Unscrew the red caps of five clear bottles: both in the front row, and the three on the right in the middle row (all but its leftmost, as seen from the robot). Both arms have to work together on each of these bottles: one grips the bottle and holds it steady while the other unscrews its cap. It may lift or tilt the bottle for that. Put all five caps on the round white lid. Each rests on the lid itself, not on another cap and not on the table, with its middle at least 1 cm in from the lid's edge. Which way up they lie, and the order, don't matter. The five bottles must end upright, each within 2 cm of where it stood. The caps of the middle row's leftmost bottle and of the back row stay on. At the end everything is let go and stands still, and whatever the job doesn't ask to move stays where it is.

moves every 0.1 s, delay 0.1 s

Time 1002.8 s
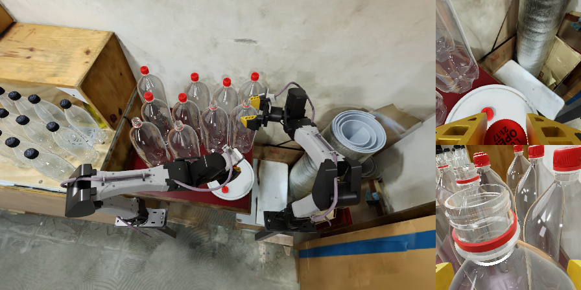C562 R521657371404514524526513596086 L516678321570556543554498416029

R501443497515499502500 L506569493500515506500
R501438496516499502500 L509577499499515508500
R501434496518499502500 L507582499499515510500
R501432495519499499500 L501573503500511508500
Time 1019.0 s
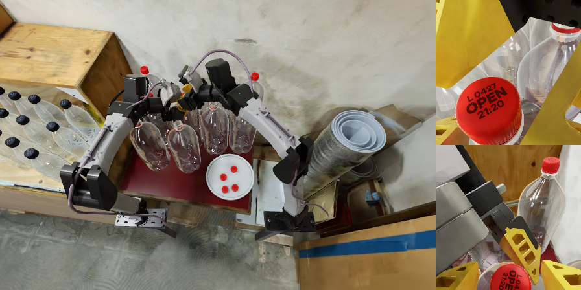C562 R462641374413540530532500595045 L468652375584539537536510407052

R501505500499500500488 L499505501
R501503499499500500488 L499505501
R501502498499500500488 L500505501
R501500498499500500488 L500505501
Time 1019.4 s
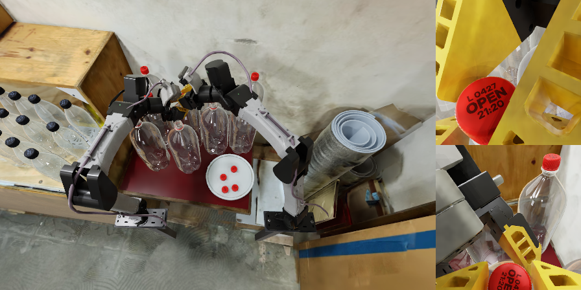C562 R462642375413540530533501595031 L468652375584539537536510407052

R503500500500498500490 L499505501
R504501501500496500494 L499505501
R502500498500490500494 L499505501
R501500497501485500494 L499505501
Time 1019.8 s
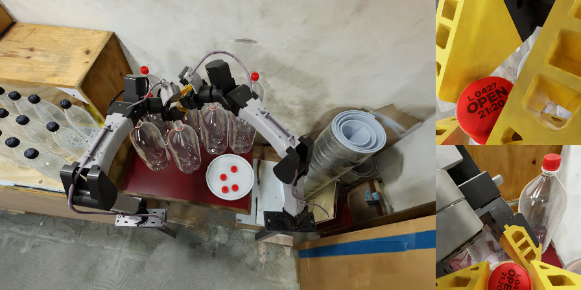C562 R462642374413540528532501595029 L469652374584539537536510407052

R499500498501483501504 L498505502
R496500500502481502500 L497506503
R496501501501483502500 L496506503
R496501502502485502500 L496506503
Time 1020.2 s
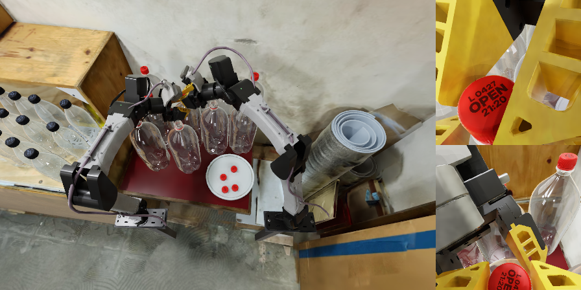C562 R463642373410541516519502598029 L470652374585539536535510407052

R496501502502489502500 L496506503
R496501503502491501500 L497506503
R497501503501494501519 L497506503
R497501504502495502519 L497506502
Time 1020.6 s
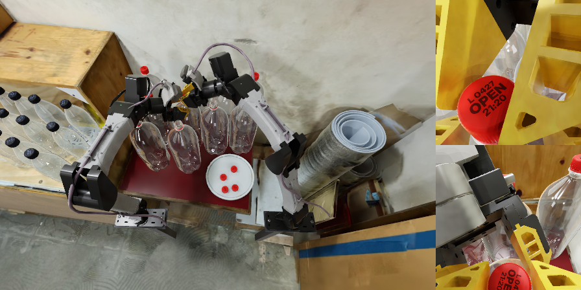C562 R463642373409542508510502599033 L470652374585539536535510407052

R496503503501498501513 L496506502
R495506503 L496506503
R496506504500504500500 L496506503
R496507504500508499500 L497506503
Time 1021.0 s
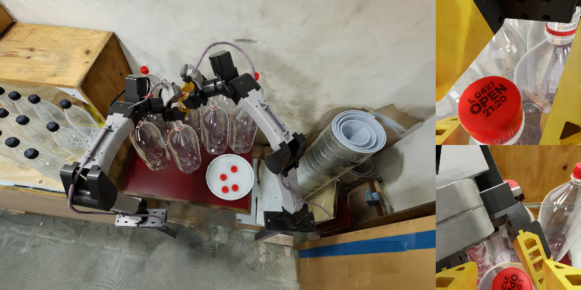C562 R463640373408539507508500600048 L470652374585539536535510407052

R500510503497514497507 L497506503
R502503502498518498507 L497506502
R502497499499519499496 L496506502
R502497498498520499494 L496506503
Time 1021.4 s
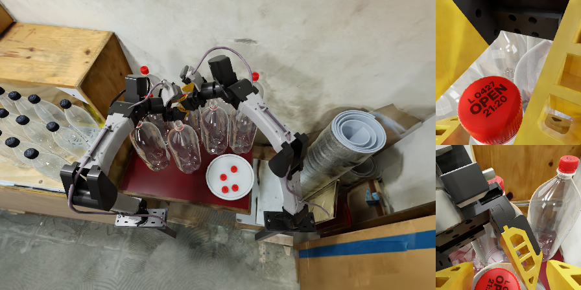C562 R462642375410539517519500598053 L470652374585539536535510407052

R502502500498517498494 L496506503
R503505502498514498500 L497506503
R503505503498510498500 L497506502
R503504503499507498500 L497506502
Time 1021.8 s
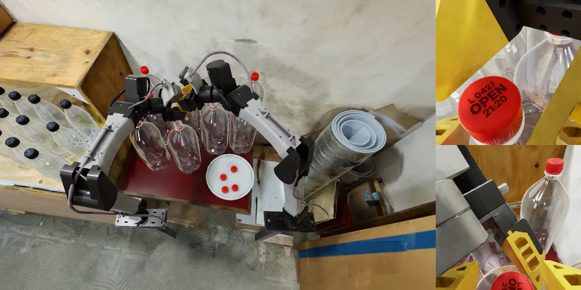C562 R462641374412539528531501595047 L470652374585539536535510407052

R502504501499504498500 L496506502
R501503500499503498500 L496506502
R501503499 L496506503
R500502498 L497506503
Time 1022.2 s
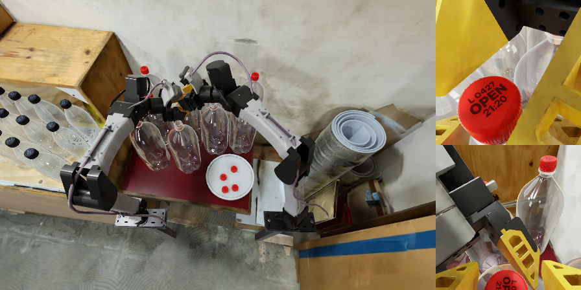C562 R462642375413539531534501594047 L470652374585539536535510407052

R501502498 L497506503
R500502498 L497506502
R500502499 L496506502
L496506503
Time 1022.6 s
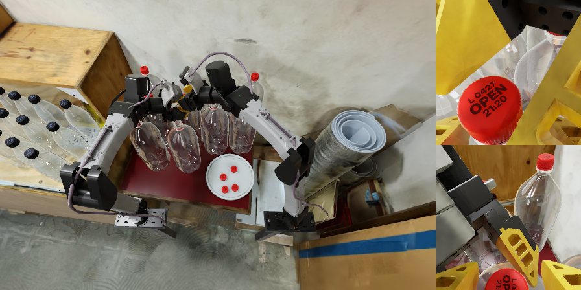C562 R463642375415540533536501593047 L470652374585539536535510407052

L496506503
L497506502
L497506502
L497506502
R499501499500499500494 L496506503
R499501499500499500494 L496506503
R499500500500499501488 L497506502
R500500500500500501488 L497506502
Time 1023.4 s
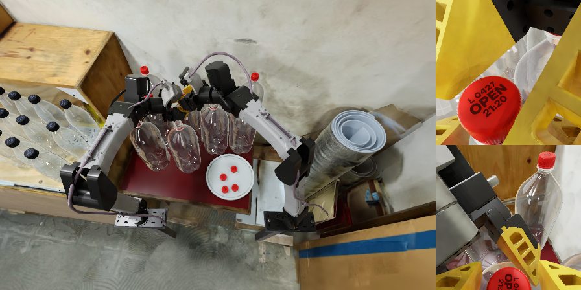C562 R463642374415541533536501593039 L470652374585539536535510407052

R500500502500498501488 L497506502
R499497503501496501488 L496506502
R499496502502490501490 L496506503
R498495500502484502494 L496506503
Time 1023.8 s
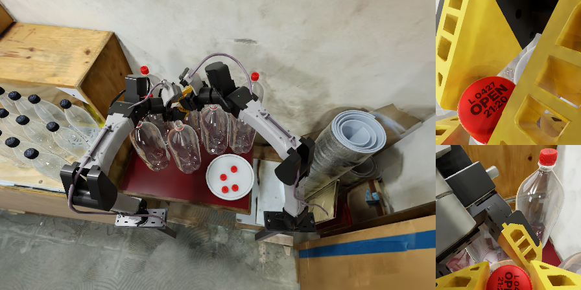C562 R463643374415542532535501594029 L470652374585539536535510407052

R495495499502480502494 L496506503
R495495499502479503494 L496506503
R495495500502481503504 L496506503
R496495501502482504500 L496506503
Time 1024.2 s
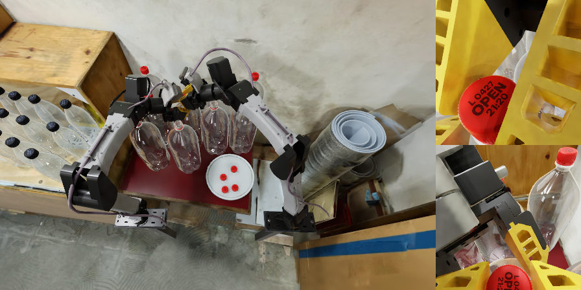C562 R463643373412543518521502598029 L470652374585539536535510407052

R496496502503486504500 L496506503
R496496502503490504500 L496506503
R497496503503494503519 L497506503
R497496504502496503519 L497506503
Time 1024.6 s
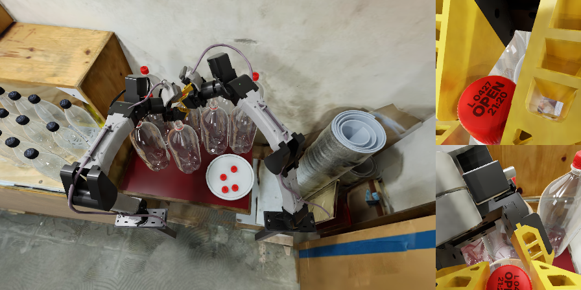C562 R462643373410543508510502599032 L470652374585539536535510407052

R497498503501498503513 L497506503
R497503504500500501500 L497506503
R498506505499505500505 L497506503
R500508505499509499500 L497506503
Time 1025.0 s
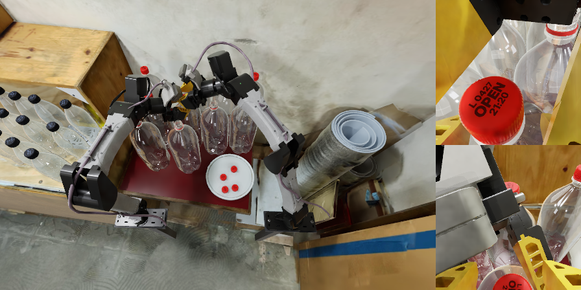C562 R462640373408539507508500600049 L470652374585539536535510407052

R505506505498515499500 L497506503
R508497502499518499500 L497505503
R507497500499519499496 L497505503
R505497500499520499500 L497505503
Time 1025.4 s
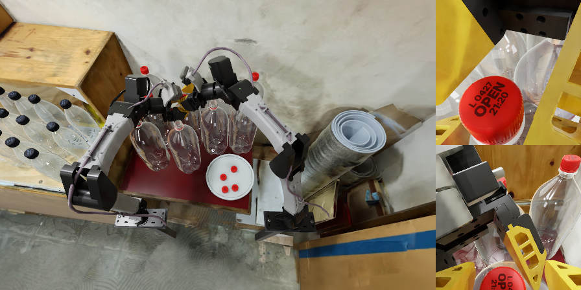C562 R463643374410540517519500598051 L470652374585539536535510407052

R504498500499516499495 L497505503
R503499500499513499500 L498505503
R503499501499509500500 L498505503
R502499501499506500500 L498505503
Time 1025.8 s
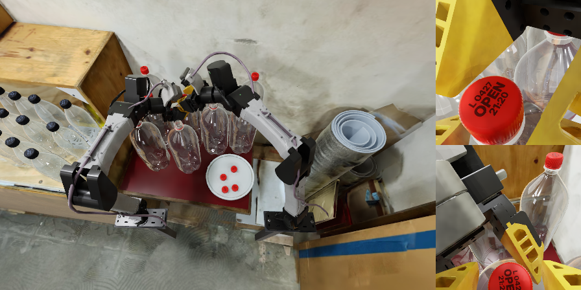C562 R463642374413540529532500595046 L469652374585539536535510407052

R502500501500504500500 L497505503
R501499501500503500500 L498505503
L498505503
L498505503
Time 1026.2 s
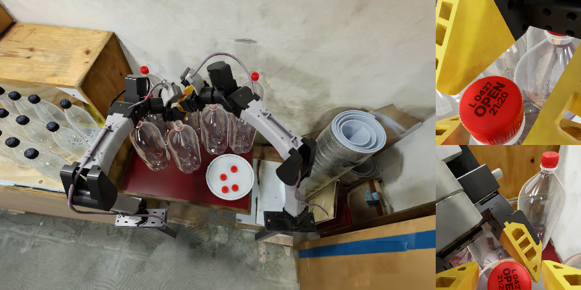C562 R463642374414540531534501594046 L469652374585539536535510407052

L498505502
L498505503
L498505503
L498505503
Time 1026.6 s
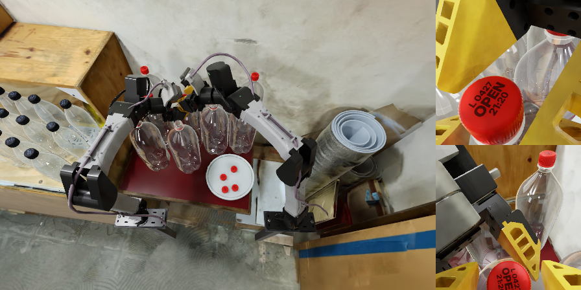C562 R464642374415541532536501593046 L469652374585539536535510407052

L498505503
L498505503
L498505503
R501499500500500500494 L498505503
R501499500500500500494 L498505503
R501499500500500500488 L498505502
R500499500500500501488 L498505502
R500499501500498501488 L498505503
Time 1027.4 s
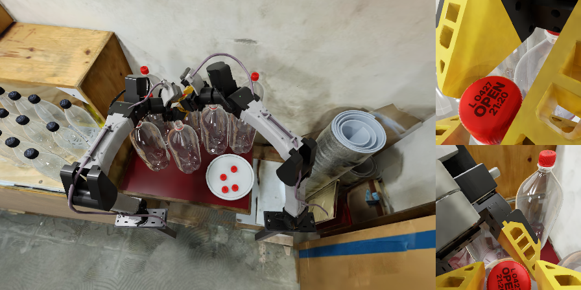C562 R464642374415541532536501593034 L469652374585539536535510407052

R500500503501496500488 L498505503
R500499502501490500490 L498505502
R498498500501485501494 L498505503
R496499500501480501494 L497505503
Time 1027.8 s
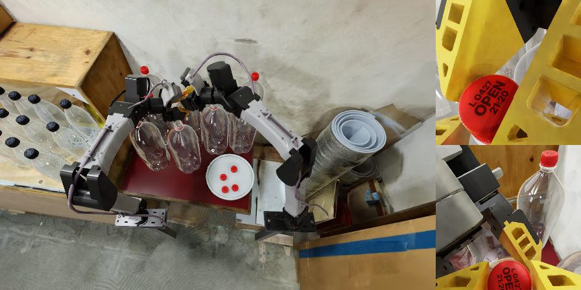C562 R464642373414541530533501594029 L470652374585538536534510407052

R496499500501479502494 L496506504
R496499501501480502504 L496506504
R496499502502482503500 L496505504
R496499502502486503500 L496505504
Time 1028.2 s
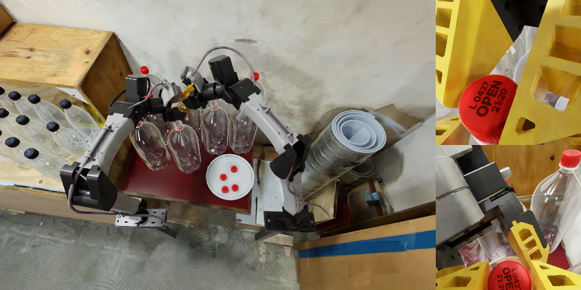C562 R464642373411543514517502599029 L470652373585538536534510407052

R497500503502490503500 L496505504
R497500503502493503519 L497505503
R498500504501495502519 L497505503
R497502504500498502513 L497505503
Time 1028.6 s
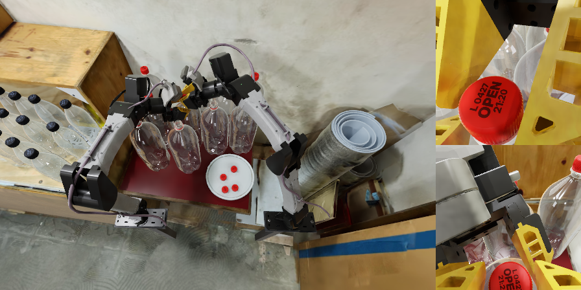C562 R463641372409541508509501600041 L470652374585538536535510407052

R496505504 L497505503
R497509505499504500505 L497505503
R498510504497508499500 L497505503
R502507505497514498500 L497505503
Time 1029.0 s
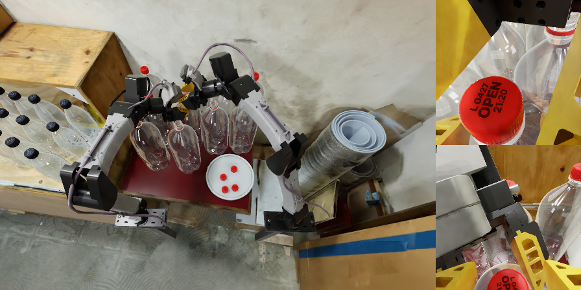C562 R463642373409539509510500599051 L470652374585538536535510407052

R503498502499517499500 L497505503
R503495500499518500496 L497505503
R503498501499519500500 L497505503
R503502504498515499495 L497505503
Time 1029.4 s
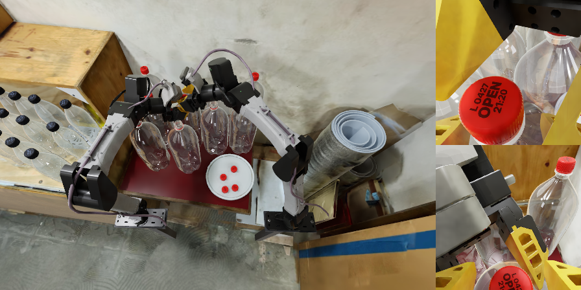C562 R463641373411539522524500597050 L470652374585539536535510407052

R503505505498512499500 L497505503
R502504506499508499500 L497505503
R502503504499505499500 L497505503
R501502503499503499500 L497505503
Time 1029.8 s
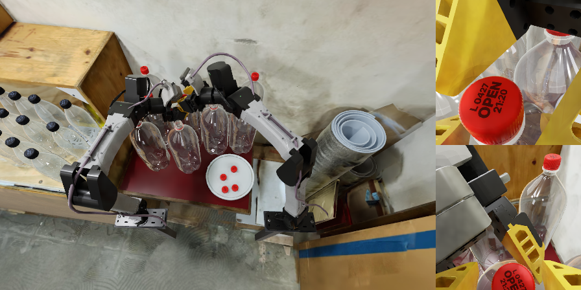C562 R463642373413540530533500594047 L470652374585539536535510407052

R500502502 L497505503
L497505503
L497505503
L497505503
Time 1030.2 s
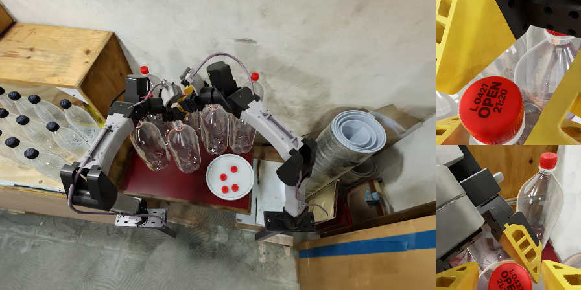C562 R463642374414540532535501594047 L470652374585539536535510407052

L497505503
L497505503
L497505503
L497505503
L497505503
L497505503
R500500500500500500494 L497505503
R500500500500500500494 L497505503
R500499500500500501488 L497505503
